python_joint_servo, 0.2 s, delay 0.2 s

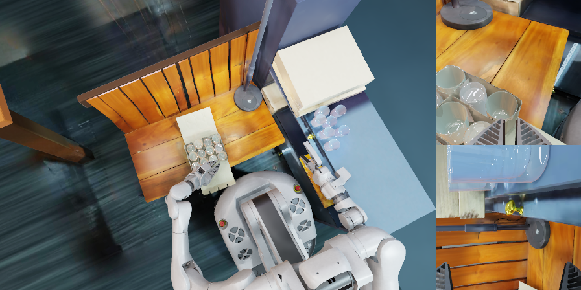R joints -127 16 13 -167 99 -20 -22, 340 -250 309, 93 2 -37, -37 -2 -93, 119. L joints 47 51 13 -108 -16 36 -60, 466 133 112, 22 -67 -70, -92 -38 8, 12. Camera 356 179 1468, 14 -7 -99, -41 -91 0
right.servo_j([-2.214, 0.284, 0.233, -2.917, 1.726, -0.358, -0.376])
right.gripper.move(0.119)
left.servo_j([0.823, 0.896, 0.232, -1.893, -0.277, 0.636, -1.041])
left.gripper.move(0.012)

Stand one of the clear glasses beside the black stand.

left.servo_j([0.469, 0.858, 0.535, -1.587, -0.228, 0.457, -1.177])
left.gripper.move(0.013)
